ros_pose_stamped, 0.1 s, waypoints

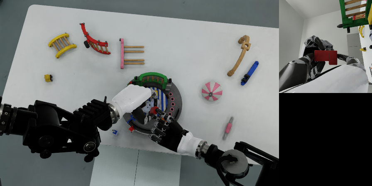R 321 -26 130, 71 65 27, 4 34 -94, 45, tips -26 127 204, -31 187 214, -39 127 163, -60 130 156, -82 134 150. L 322 -26 137, -24 -69 -68, 96 -26 -7, 21, tips 28 116 189, 30 174 200, 37 127 148, 58 132 142, 80 136 135. Camera 184 -1 773, 29 4 -96, 9 -100 -1
right_pose: {position: {x: 0.3207, y: -0.0263, z: 0.1296}, orientation: {x: -0.522, y: 0.306, z: -0.235, w: 0.761}}
right_gripper: {position: 0.0449}
right_thumb: {thumb_x: -0.0261, thumb_y: 0.1271, thumb_z: 0.2040}
right_index: {index_x: -0.0315, index_y: 0.1869, index_z: 0.2136}
right_middle: {middle_x: -0.0390, middle_y: 0.1274, middle_z: 0.1631}
right_ring: {ring_x: -0.0603, ring_y: 0.1303, ring_z: 0.1561}
right_little: {little_x: -0.0816, little_y: 0.1338, little_z: 0.1504}
left_pose: {position: {x: 0.3221, y: -0.0257, z: 0.1373}, orientation: {x: 0.720, y: 0.566, z: -0.337, w: 0.218}}
left_gripper: {position: 0.0210}
left_thumb: {thumb_x: 0.0283, thumb_y: 0.1160, thumb_z: 0.1891}
left_index: {index_x: 0.0304, index_y: 0.1742, index_z: 0.1996}
left_middle: {middle_x: 0.0369, middle_y: 0.1270, middle_z: 0.1482}
left_ring: {ring_x: 0.0584, ring_y: 0.1320, ring_z: 0.1415}
left_little: {little_x: 0.0796, little_y: 0.1360, little_z: 0.1349}

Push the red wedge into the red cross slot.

right_pose: {position: {x: 0.3200, y: -0.0254, z: 0.1293}, orientation: {x: -0.522, y: 0.306, z: -0.235, w: 0.761}}
right_gripper: {position: 0.0629}
right_thumb: {thumb_x: -0.0261, thumb_y: 0.1268, thumb_z: 0.2040}
right_index: {index_x: -0.0315, index_y: 0.1870, index_z: 0.2136}
right_middle: {middle_x: -0.0389, middle_y: 0.1274, middle_z: 0.1630}
left_pose: {position: {x: 0.3217, y: -0.0255, z: 0.1374}, orientation: {x: 0.721, y: 0.566, z: -0.335, w: 0.217}}
left_gripper: {position: 0.0000}
left_middle: {middle_x: 0.0369, middle_y: 0.1270, middle_z: 0.1481}
